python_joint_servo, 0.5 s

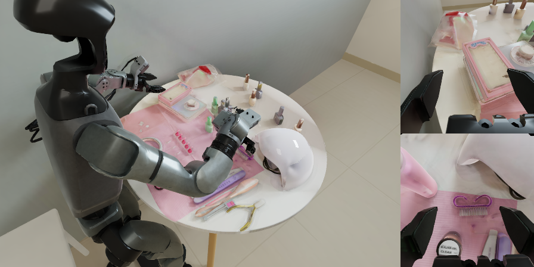R joints -56 -32 12 13 90 70 -55, 362 -147 52, 51 0 -86, -1 -100 0, 79. L joints -6 30 27 -28 -25 50 -22, 307 248 84, 89 -16 -42, -17 -98 1, 81. Camera -37 -431 626, 42 52 -74, 78 -63 0
right.servo_j([-0.982, -0.565, 0.214, 0.233, 1.572, 1.219, -0.955])
right.gripper.move(0.079)
left.servo_j([-0.101, 0.530, 0.466, -0.487, -0.432, 0.879, -0.389])
left.gripper.move(0.081)

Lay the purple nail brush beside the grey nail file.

right.servo_j([-0.973, -0.573, 0.214, 0.234, 1.550, 1.205, -0.944])
left.gripper.move(0.082)
